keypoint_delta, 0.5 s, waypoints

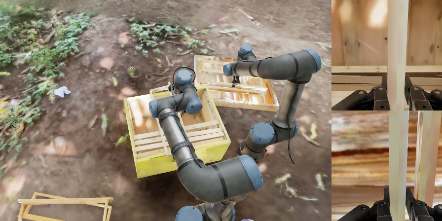R 484 1294 1239, -4 100 -1, -10 -2 -100, 23. L 68 1080 801, -4 100 5, 97 3 24, 23. Camera 1349, 0 79 61, 100 0 0

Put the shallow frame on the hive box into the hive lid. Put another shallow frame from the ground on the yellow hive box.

R499502500502501512500500486 L501500500510500504485499497
